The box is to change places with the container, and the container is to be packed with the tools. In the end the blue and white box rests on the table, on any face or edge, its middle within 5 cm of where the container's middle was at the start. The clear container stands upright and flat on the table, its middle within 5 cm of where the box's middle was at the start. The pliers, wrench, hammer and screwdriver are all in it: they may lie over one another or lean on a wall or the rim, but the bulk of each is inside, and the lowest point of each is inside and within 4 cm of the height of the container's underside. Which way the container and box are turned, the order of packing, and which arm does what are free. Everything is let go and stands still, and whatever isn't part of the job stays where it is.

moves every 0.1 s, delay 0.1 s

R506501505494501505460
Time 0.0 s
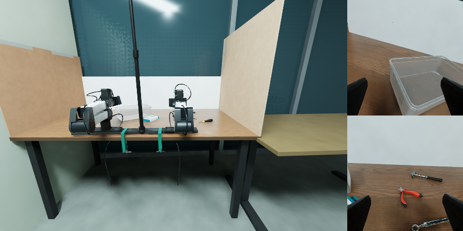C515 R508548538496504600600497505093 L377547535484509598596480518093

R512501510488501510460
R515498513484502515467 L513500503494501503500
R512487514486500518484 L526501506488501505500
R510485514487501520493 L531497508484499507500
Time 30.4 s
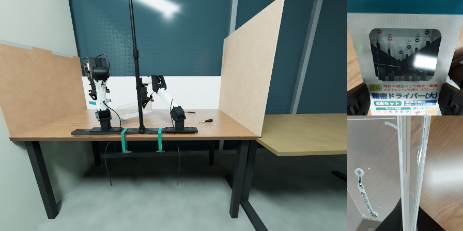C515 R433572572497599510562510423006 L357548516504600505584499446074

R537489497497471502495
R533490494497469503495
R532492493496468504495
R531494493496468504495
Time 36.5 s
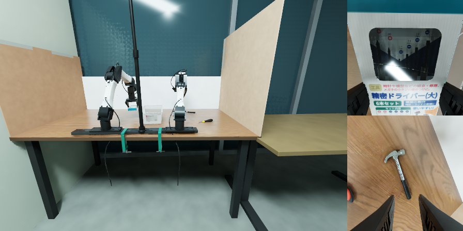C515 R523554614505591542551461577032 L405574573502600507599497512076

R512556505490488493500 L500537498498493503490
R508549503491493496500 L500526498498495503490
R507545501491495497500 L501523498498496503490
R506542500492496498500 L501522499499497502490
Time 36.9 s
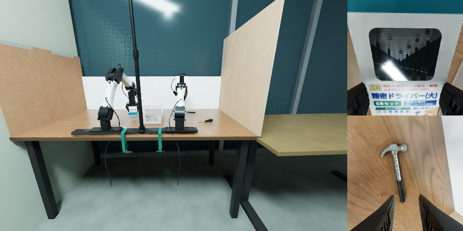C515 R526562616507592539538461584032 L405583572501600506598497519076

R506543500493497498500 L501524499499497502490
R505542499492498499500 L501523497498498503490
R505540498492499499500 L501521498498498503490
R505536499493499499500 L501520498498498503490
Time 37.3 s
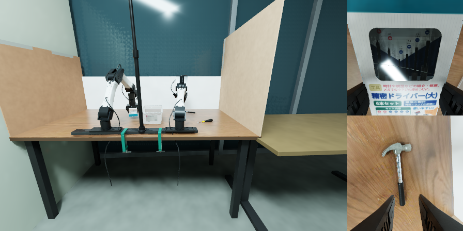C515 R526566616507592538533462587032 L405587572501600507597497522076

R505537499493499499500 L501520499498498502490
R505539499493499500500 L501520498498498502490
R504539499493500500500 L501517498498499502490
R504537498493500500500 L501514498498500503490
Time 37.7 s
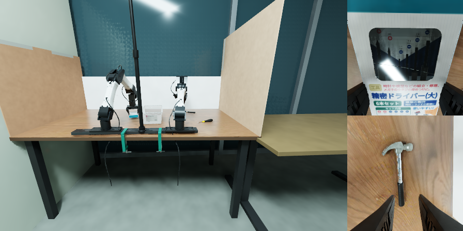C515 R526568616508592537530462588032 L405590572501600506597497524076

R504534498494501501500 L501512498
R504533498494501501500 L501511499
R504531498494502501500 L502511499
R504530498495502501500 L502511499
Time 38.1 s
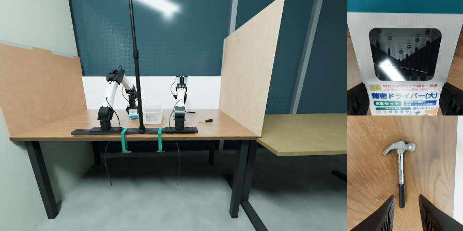C515 R526570616508593536529463588032 L405590572501600506597498525076

R503526499496502501500 L501509499
R502516498497502501500 L500505499
R501507499
hold
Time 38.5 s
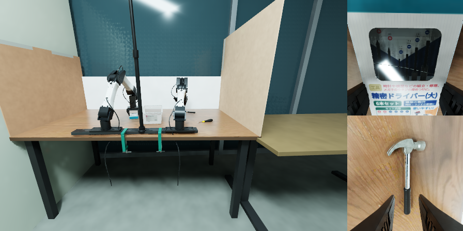C515 R527577615508594532529467590032 L405593572499600505597500524076

hold
hold
L500500500500500499517
L500500500500500499517
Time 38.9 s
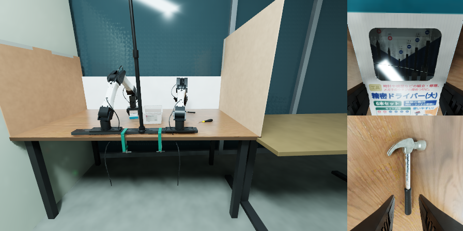C515 R527577615508594532531467589032 L405593572499600505597500524077

L500500500500500499513
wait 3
L502486505502500499500
L503471510505500498500
L503467512506500498500
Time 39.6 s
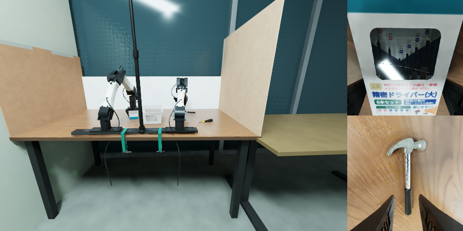C515 R527577615508594532531467589032 L405593571498600504597501524091

L504456515508500498500
L504447514508500498500
L503444510507500498500
L502446507506500498500
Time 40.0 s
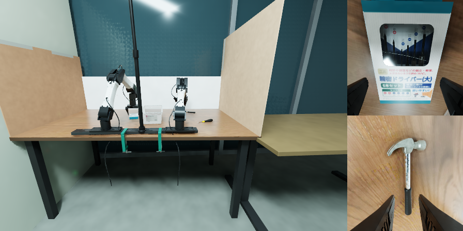C515 R527577615508594532531467589032 L405586571498600503597501524091

L501450502505500499500
L501451499505500499500
R505509503 L499451495505500499500
R510519506500499500500 L499451492505500498500
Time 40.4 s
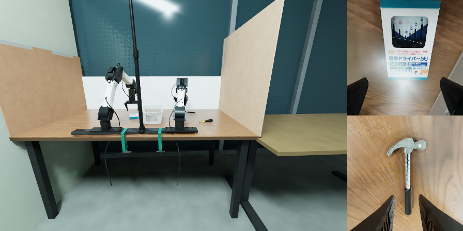C515 R528577616508594532531467589032 L404576568498600500597502524091

R510528507 L498455489506500498500
R508532505497498500500 L498460489507500498500
R503527505498498500500 L498466488506500498500
R500514506 L499477489504500499500
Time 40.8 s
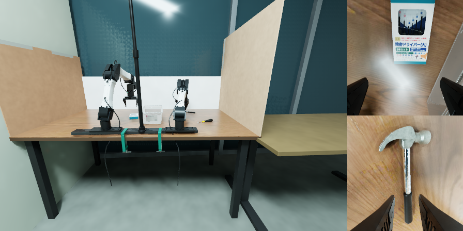C515 R531585617508595531532468589032 L404566564498600503597501524091

R500506507 L498486487
R500506507 L498489486
R500509506 L498488486
R500509506 L498486489
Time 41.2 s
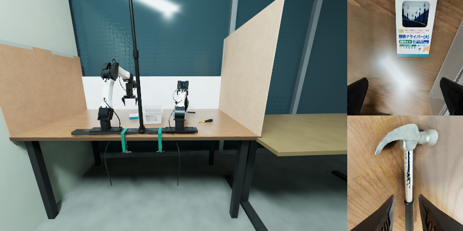C515 R531589618508595531532468589032 L403564560498600503597501524091

R500505507 L498486490
R501503508502498499500 L498487490
R501504508502498500500 L498488490
R501503508 L499489491
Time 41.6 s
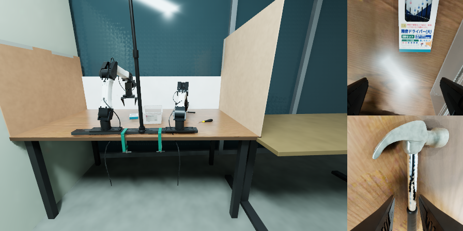C515 R532592619508595530531469590032 L402563557498600503597501524091

R500501507 L499489494
R500501505 L500489497
R499501504 L500490498
R499501504 L500490498
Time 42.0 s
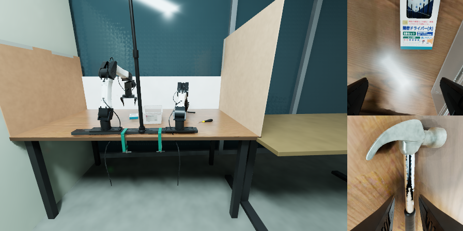C515 R532592619508595531531468589032 L402562555498600503597501524091

R499501504 L500490498
R499501503 L500490498
R499501502 L500492498
L500495498
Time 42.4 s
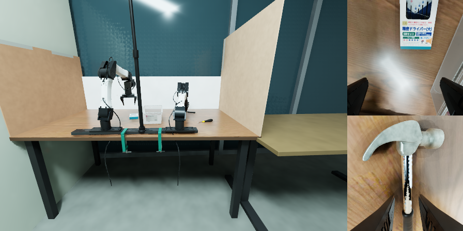C515 R532592620508594532530467589032 L402561555499600505597500524091

hold
hold
hold
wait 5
R499501499499500500469
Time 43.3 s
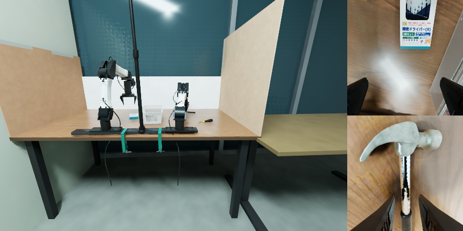C515 R532592621508594532530467589032 L402560555499600506597500525091

R499501499499500500469
R499498500500500499490
R499498499500500499491
R499498499500500500491
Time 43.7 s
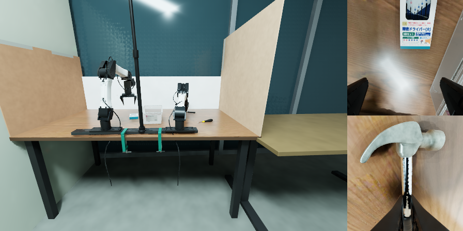C515 R532593621508594532530467590010 L402560555499600506597500525091

hold
R500487499501500499491
R500476499
R500463500503500499491
R501449505507500499491
R502452510509500498491
R502456511509500498491
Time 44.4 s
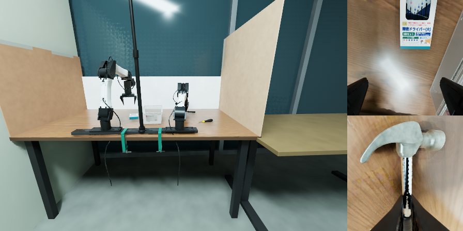C515 R532591618507596528530472591010 L402560555499600506597500525091

R502461510509500498491
R502464510509500498491
R502467509508500498491
R502467508507500498491
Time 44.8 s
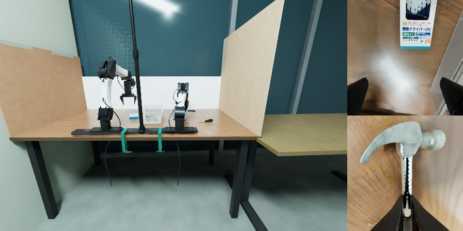C515 R532589618507595529530470591010 L402560555499600506597500525091

R502468507507500498491
R502471507507500499491
R502479505505500499491
R501493502
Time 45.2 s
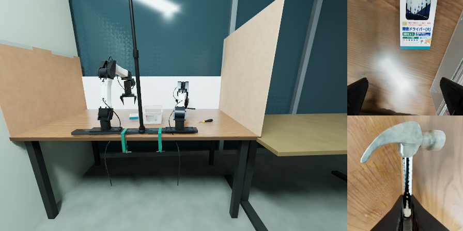C515 R532581620508593535530465589010 L402560555499600506597500525091

R500505500
R501509499
R501508499
R500508499
R500508499
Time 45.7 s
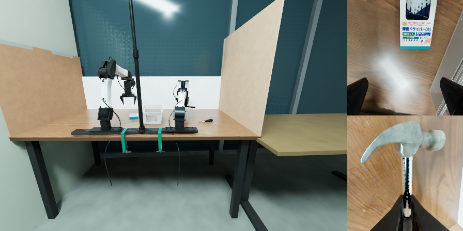C515 R532578621508593537529463588010 L402560555499600506597500525091

R500509499
R500509499
R500508499
R500509498
R500508498
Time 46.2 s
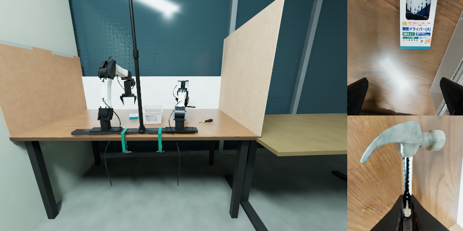C515 R532578621508593537529463588010 L402560555499600506597500525091

R500506499
R500506499
R500504499
hold
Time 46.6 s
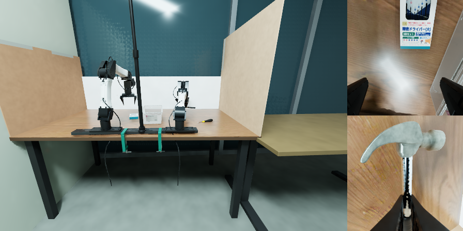C515 R532580621508593535529464588010 L402560555499600506597500525091

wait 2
R500485500503500499491
R500471500505500499491
R497458498507501499491
R495441497509502499491
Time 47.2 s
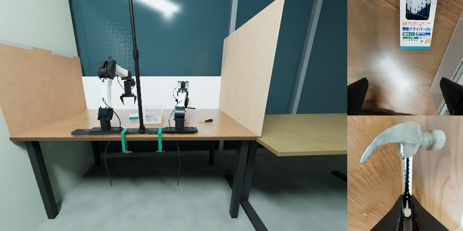C515 R532581620508593535529464589010 L402560555499600506597500525091

R490433493509505500491
R483431490508507500491
R473441486506510501491
R466449484506512502491
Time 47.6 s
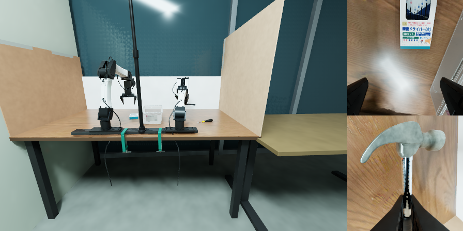C515 R530570617509593536533463587010 L402560555499600506597500525091

R462458480505515503491
R463467475503517503491
R465475473502518503491
R466480472502519503491
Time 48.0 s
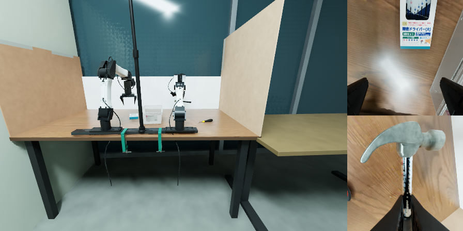C515 R518562611512593535543464583010 L402560555499600506597500525091

R466481471502520503491
R466480472503520502491
R466479472504520502491
R466479471504520502491
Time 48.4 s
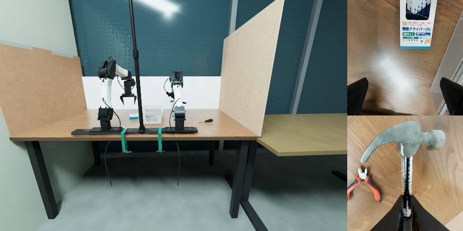C515 R507562603515595529556468577010 L402560555499600506597500525091

R467480471504520502491
R468481471504520501491
R468482472504520501491
R468482472504521501491
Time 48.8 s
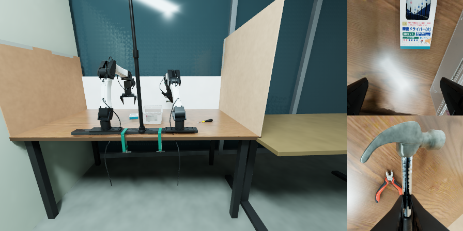C515 R495562594519595524567469567010 L402560555499600506597500525091

R468482472504521501491
R468482472505521501491
R468482474506521500491
R468481474506521500491
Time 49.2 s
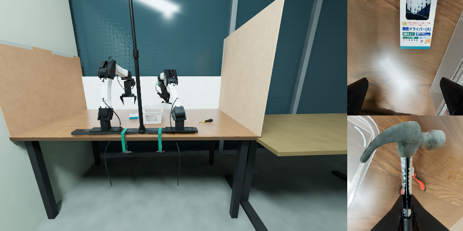C515 R484562585523596518577471556010 L402560555499600506597500525091

R468481475507521500491
R466482479508520500491
R466488480508520500491
R467495480507520500491
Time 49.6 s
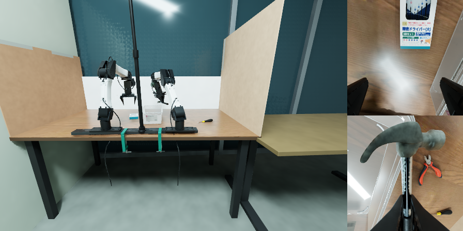C515 R473559575527595514585469543010 L402560555499600506597500525091

R470509481505519499491
R473519482503518498491
R479530485502515498491
R485537487501513497491
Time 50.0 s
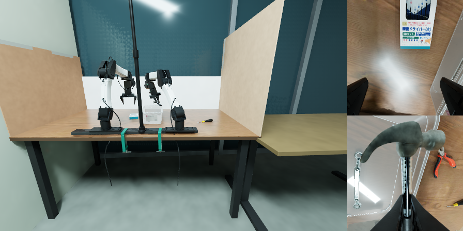C515 R463561569530595513590468529010 L402560555499600506597500525091

R493543489500509497491
R498546491499507497491
R501543492498504497491
R502537492498503497491
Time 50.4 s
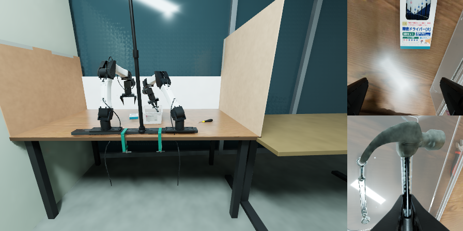C515 R461574568531594512592467521010 L402560555499600506597500525091

R501531492498502497491
R501521493498501497491
R501518493498501498491
R500517494
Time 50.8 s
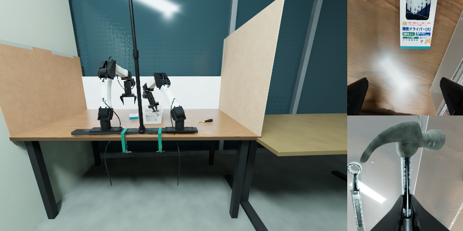C515 R461582567532594510592466520010 L402560555499600506597500525091

R500518494
R501517493
R501516492498501498491
R501515493
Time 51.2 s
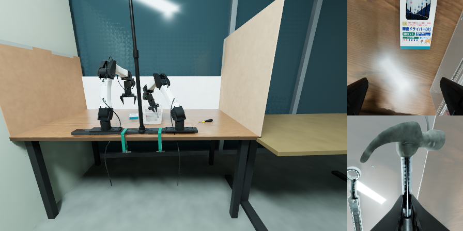C515 R461586567532594510592466520010 L402560555499600506597500525091

R501515493
R501516493
R501513492
R501509493
